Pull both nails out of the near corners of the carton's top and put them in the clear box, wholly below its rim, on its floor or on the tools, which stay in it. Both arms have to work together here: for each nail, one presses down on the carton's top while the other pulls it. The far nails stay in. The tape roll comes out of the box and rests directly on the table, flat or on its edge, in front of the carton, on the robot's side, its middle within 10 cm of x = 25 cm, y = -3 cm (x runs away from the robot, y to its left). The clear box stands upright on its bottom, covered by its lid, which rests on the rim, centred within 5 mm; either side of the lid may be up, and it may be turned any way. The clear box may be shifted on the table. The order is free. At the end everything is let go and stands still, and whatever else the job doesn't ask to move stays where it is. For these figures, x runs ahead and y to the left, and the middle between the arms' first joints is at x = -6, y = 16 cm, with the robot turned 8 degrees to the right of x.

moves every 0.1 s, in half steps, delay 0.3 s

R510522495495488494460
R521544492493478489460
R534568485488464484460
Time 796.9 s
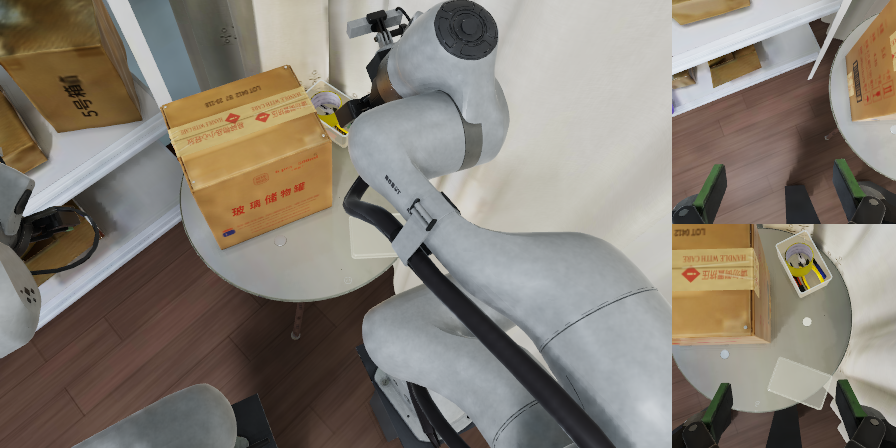C564 R512669384479589541591502542091e564623244 L385669325480588543591500542091e462623196

R543582484485456481460
R529562486488466486460
R529562486488464486460
R532566483488458484460
R527552487489466486464
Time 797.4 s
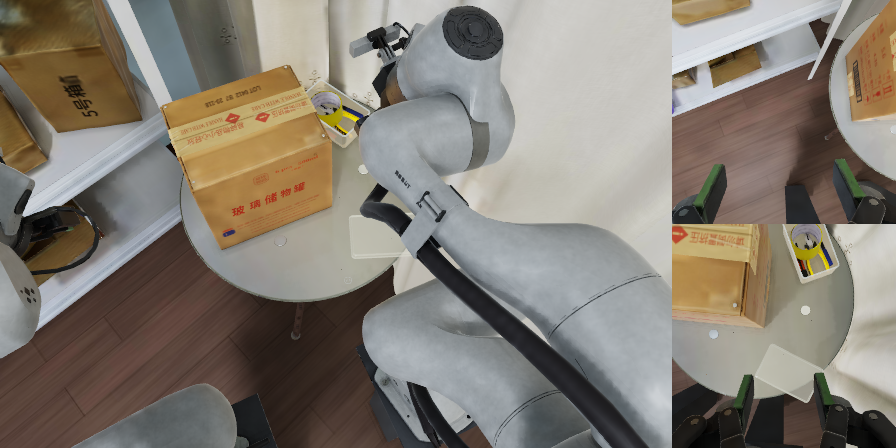C564 R517679382479592533583499555052e566622246 L385669325480588543591500542091e462623196

R529560486489464486474
R534566485489460482484
R527552487489468486495
R529560486488464484500
R534566485486460483500
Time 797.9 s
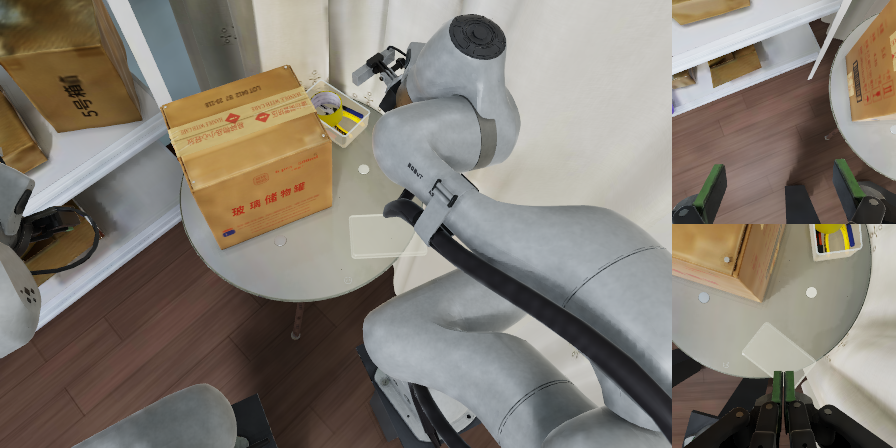C564 R522690380481596522570497571003e568619250 L385669325480588543591500542091e462623196

R529552488489468486500
R531558486488464486500
R536564486488460484500
R529550488489468486500
R531560486488464486500
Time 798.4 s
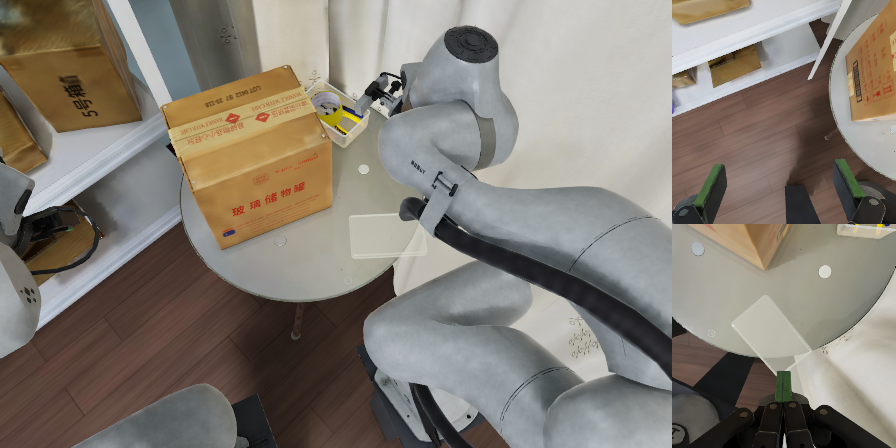C564 R527701377487598512554497584000e569615255 L385669325480588543591500542091e462623196

R535566488488460484500e508474550
R528552492491468487500e510482543
R530560492489464486500
R531566493490460484500
R524552497493468489500
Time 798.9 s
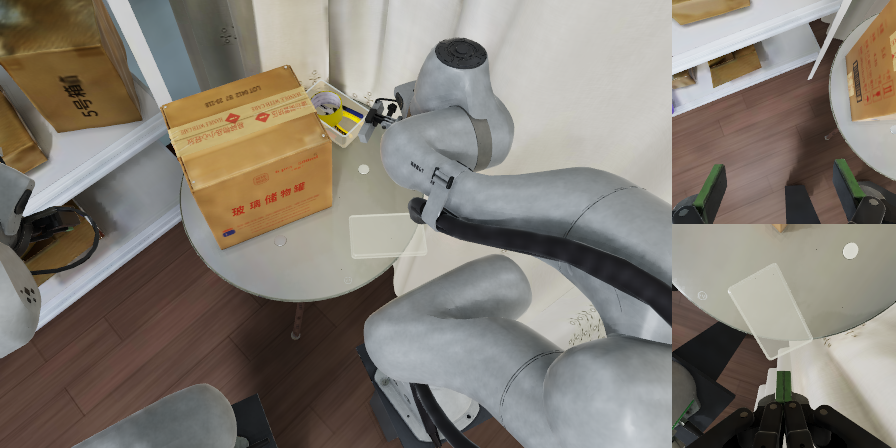C564 R534712374494600502535500594000e568611262 L385669325480588543591500542091e462623196

R528562496491466487500
R533568495489460486500
R525554499493468489500
R528562496491464487500
R533568495490460484500
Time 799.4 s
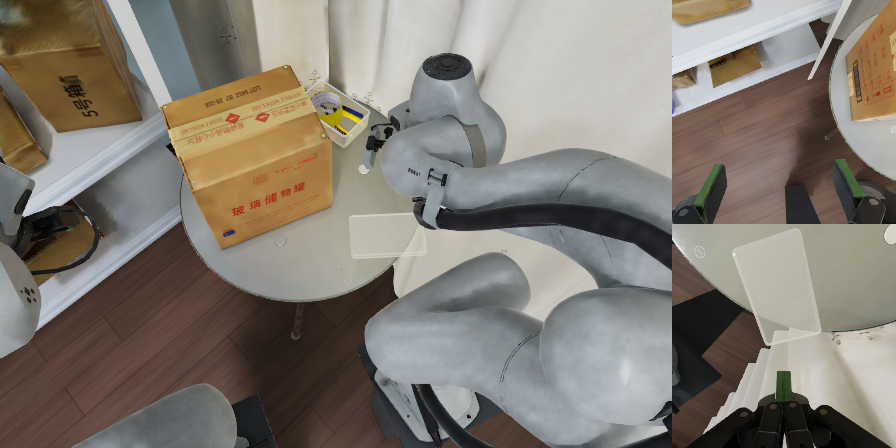C564 R539723371503600495516505599000e567607270 L385669325480588543591500542091e462623196

R526554497493468489500
R529562494489466488500
R532564497489462486500
R528554498491468489500
R526554497491470489500e474484574
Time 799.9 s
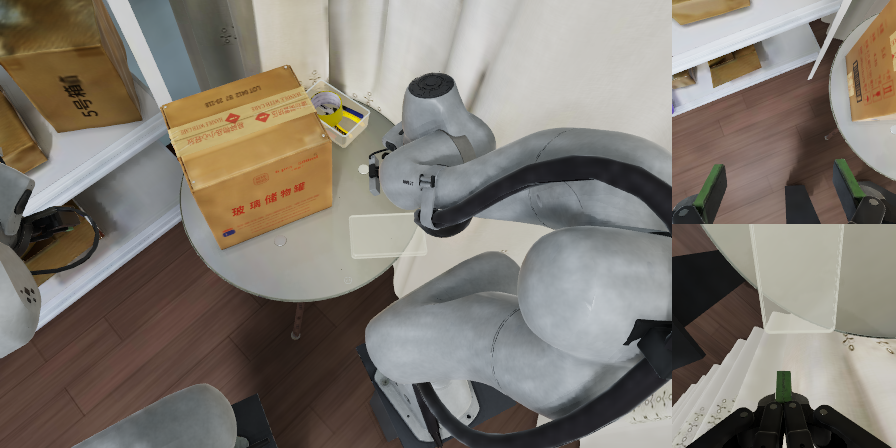C564 R545734369514598489496511599000e563602281 L385669325480588543591500542091e462623196

R523550499493472489500e475488570
R523546501495472490500
R520540502494476492500
R514530502495480494500
R511526503497484497500
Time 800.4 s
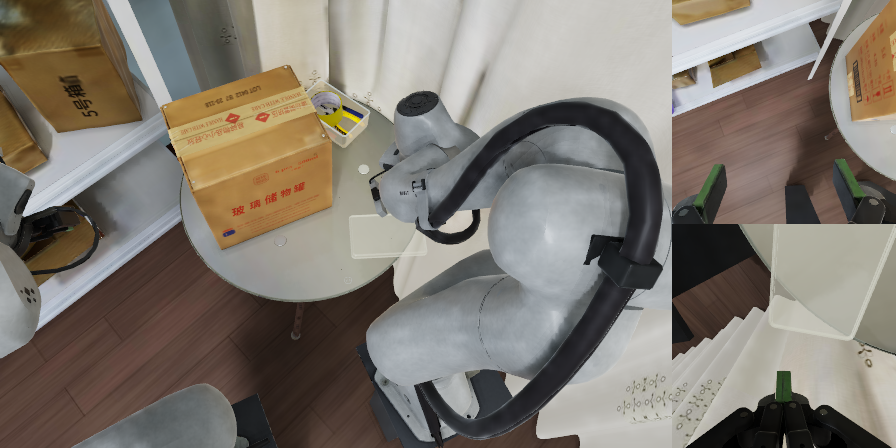C564 R550743367523596486480519596000e558598293 L385669325480588543591500542091e462623196

R511520505497486497500
R511518505499486498500
R510518507499486498500
R510516507499486498500
R510516507499486498500
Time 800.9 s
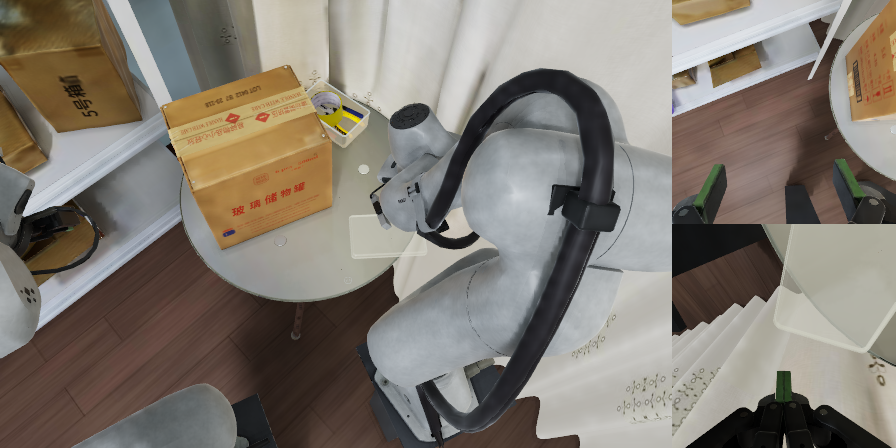C564 R553749366529595485471523593000e553597301 L385669325480588543591500542091e462623196

R508510509501490498500
R505506510500492500500
R501502511
R500500513
R500498513
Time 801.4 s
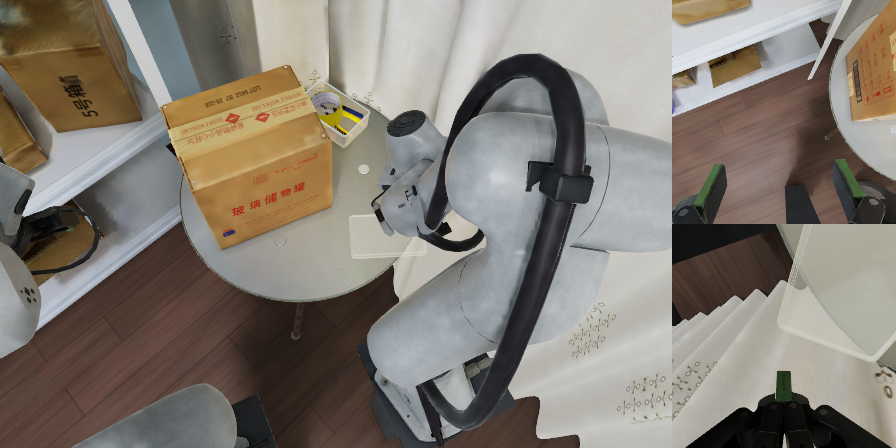C564 R554752365532594485467526591000e550597305 L385669325480588543591500542091e462623196

R500498513
R501498511
R502498507
R501498504
hold
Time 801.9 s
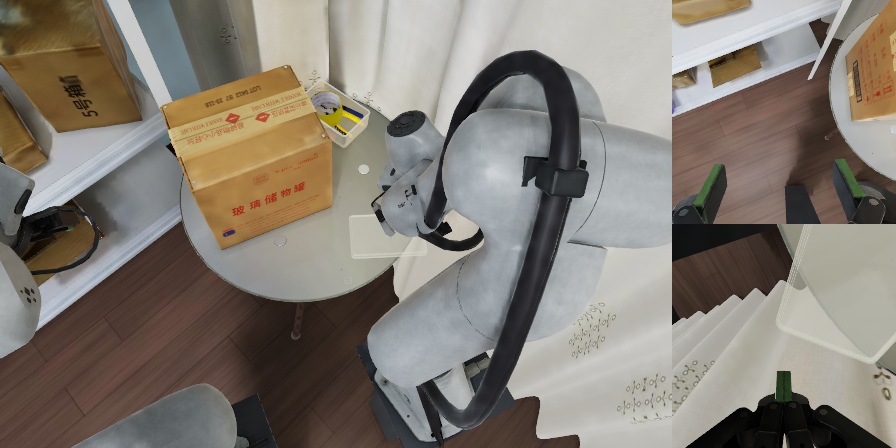C564 R554752366531594486465525590000e550597306 L385669325480588543591500542091e462623196

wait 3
R503518497
R506538495
R508550494
R507554490
R507552492
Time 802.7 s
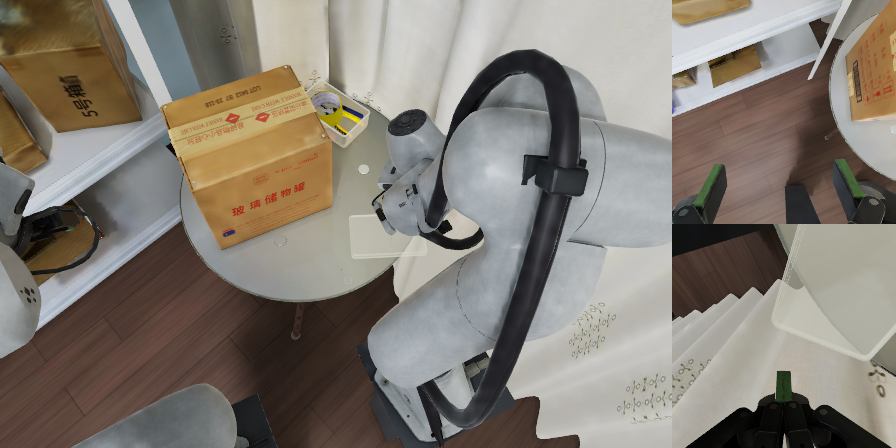C564 R554752368531594487464524590000e549597308 L385669325480588543591500542091e462623196

R504550493
R493536496497504503500
R480524498498506508500
R464514493495508515500
R452506488494506519500
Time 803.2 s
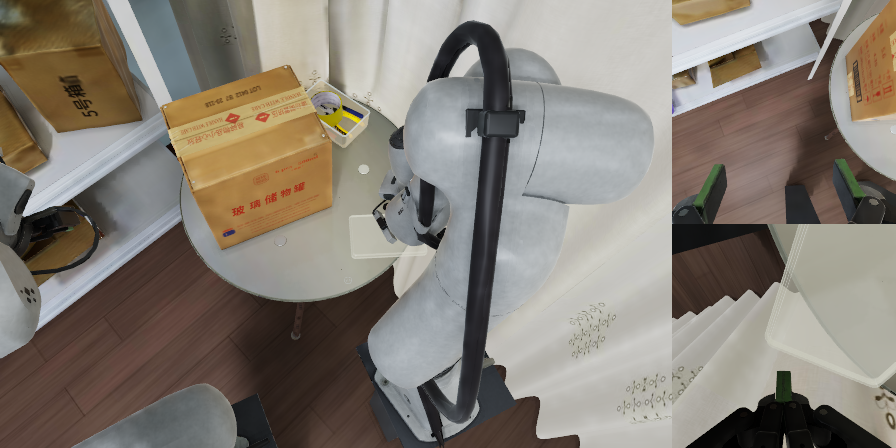C564 R555761367530595487462524589000e542598318 L385669325480588543591500542091e462623196

R460504486493504515500
R458504481493504515500
R457504477493504517500
R455504476495504517500
R463502478496504513500
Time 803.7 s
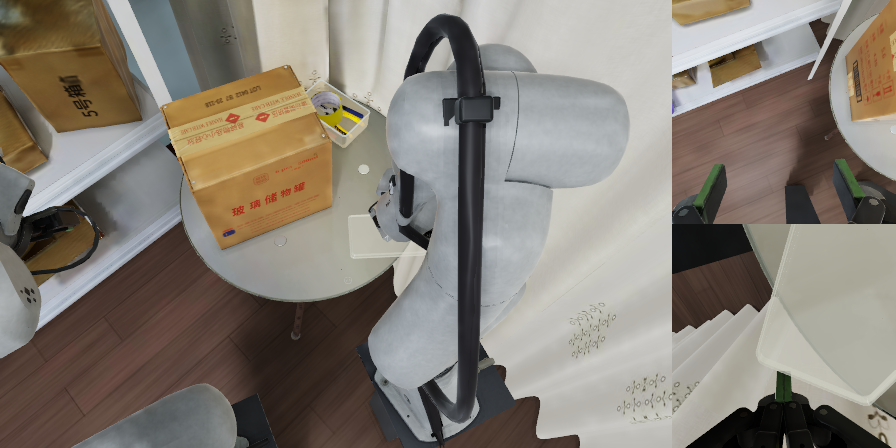C564 R551763367523596485462523590000e538599322 L385669325480588543591500542091e462623196

R465502477497504511500
R465500477496504513500
R463500476496504513500
R463500476495504515500
R461500476495504515500
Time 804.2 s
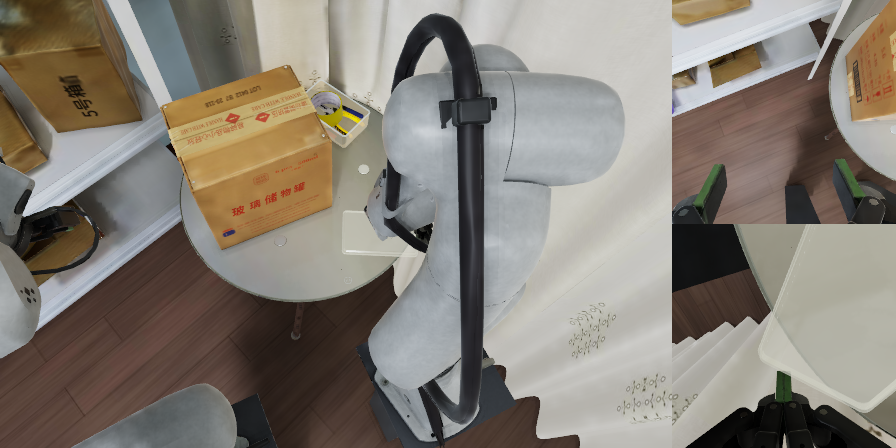C564 R546763366517597482462523589000e537599322 L385669325480588543591500542091e462623196

R465498477497504511500
R470498481497504510500
R476498482498504508500
R480498484498504506500
R482498482498504506500
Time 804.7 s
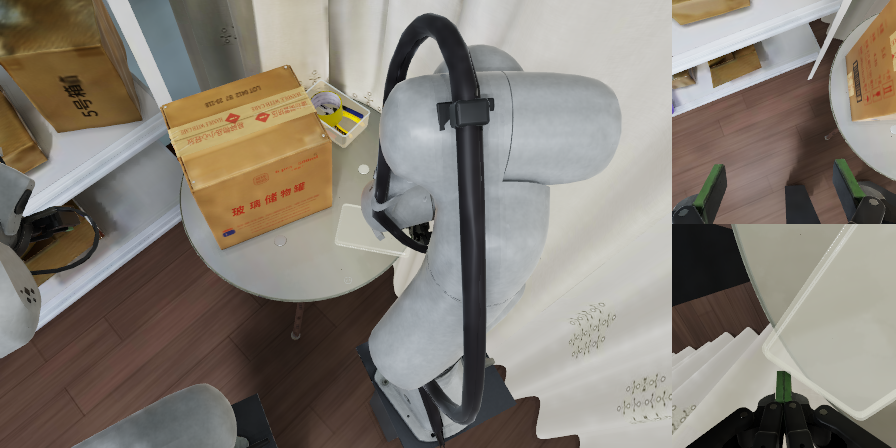C564 R543764365512597480461523589000e536599322 L385669325480588543591500542091e462623196

R482498482498504506500
R484496485500504506500
R488496490
R495496496
hold
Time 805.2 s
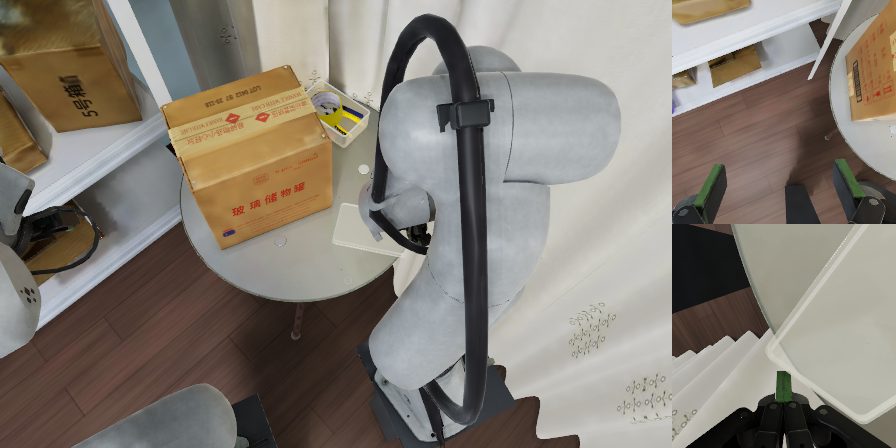C564 R542764363511597479461523589000e536599321 L385669325480588543591500542091e462623196

hold
R506500502
R506502500
R506502500
R504502501
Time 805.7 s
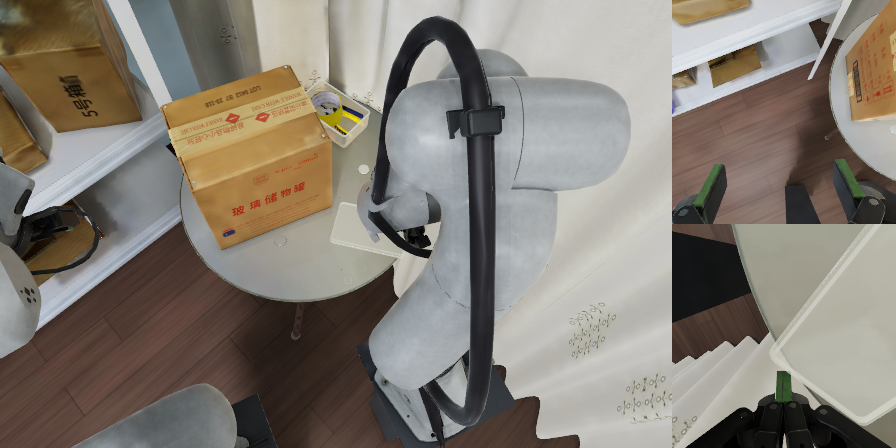C564 R540763362508598480462522590000e538599320 L385669325480588543591500542091e462623196

hold
hold
hold
R505472504
R508444507
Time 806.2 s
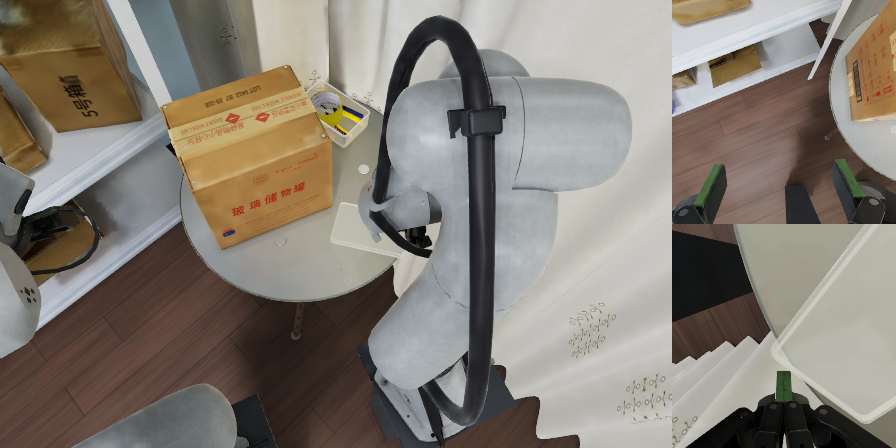C564 R540763362508598480462522590000e539598319 L385669325480588543591500542091e462623196

R498440535506500500500
R485442564516504503500
R479454577518504501500
R477470583519504499500
R477482585520502498500
R473492584518502497500
